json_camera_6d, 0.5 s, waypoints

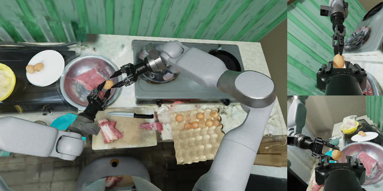R -141 -62 830, -89 39 23, -19 -79 58, 56. L -163 -45 834, 36 -76 54, 44 65 62, 41. Camera 1137, 16 -33 -93
{"right": {"position": [-0.141, -0.062, 0.830], "rotation": [-0.407, -0.474, -0.781, -0.193, -0.791, 0.580], "gripper": 0.056}, "left": {"position": [-0.163, -0.045, 0.834], "rotation": [0.824, -0.019, -0.566, 0.440, 0.650, 0.620], "gripper": 0.041}}

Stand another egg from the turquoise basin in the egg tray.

{"right": {"position": [-0.159, -0.052, 0.833], "rotation": [-0.407, -0.474, -0.781, -0.199, -0.789, 0.582], "gripper": 0.057}, "left": {"position": [-0.163, -0.045, 0.834], "rotation": [0.824, -0.018, -0.566, 0.441, 0.648, 0.621], "gripper": 0.030}}
